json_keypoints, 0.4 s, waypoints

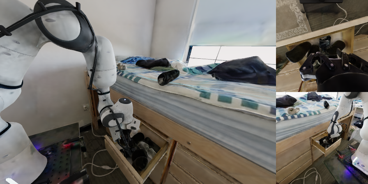R 468 -12 -467, 5 4 -100, 5 100 4, 66. Camera 253 -428 120, 52 76 -39, 84 -54 6
{"arm": {"points": [461.5, -16.1, -346.8, 465.2, -54.6, -468.3, 469.8, 31.4, -464.8]}}

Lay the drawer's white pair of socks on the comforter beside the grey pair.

{"arm": {"points": [510.2, 22.2, -384.9, 565.2, 22.2, -499.9, 563.7, 102.2, -468.5]}}
